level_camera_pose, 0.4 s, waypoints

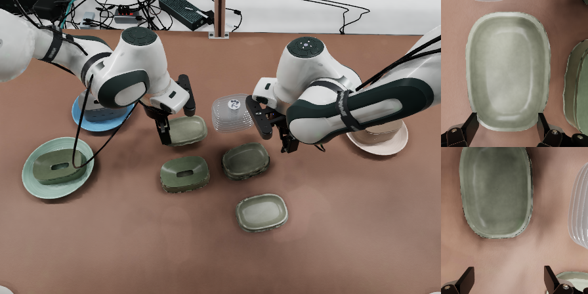R 177 752 474, 1 100 2, -35 -2 94, 88. L -157 756 498, 2 100 0, 23 -1 -97, 75. Camera 802, 1 86 51, 100 -1 0
R544688369501600502465498594088 L461689374502600500523499403075

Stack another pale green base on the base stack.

R567689396500600500471500596088 L487682352500600499533499406040
